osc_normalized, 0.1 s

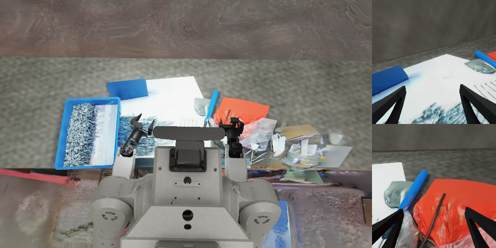R 448 -236 138, 93 2 -38, 2 -100 -1, 89. L 441 221 151, 91 -40 -9, -40 -91 -8, 77. Camera -28 11 1285, 36 0 -93, 3 -100 1

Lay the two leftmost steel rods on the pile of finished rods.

[0.000, 0.000, 0.000, 0.000, 0.000, 0.000, -0.98, 0.005, -0.044, 0.033, 0.037, -0.111, -0.150, -0.64]
